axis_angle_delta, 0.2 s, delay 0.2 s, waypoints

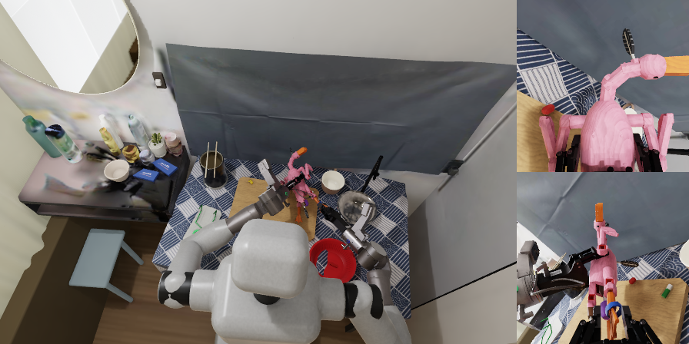R 405 -207 161, 78 61 -11, 40 -63 -67, 25. L 529 -101 149, 75 -41 -52, 14 -66 73, 62. Camera -181 10 1243, 56 4 -83, 7 -100 0

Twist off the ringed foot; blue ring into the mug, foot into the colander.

right position: 0.1 0.0 -0.1; rotation: -0.43 0.89 -0.12 0.6; gripper: 0.0
left position: 0.0 0.0 0.0; rotation: 0.19 -0.30 0.93 0.1; gripper: 2.1
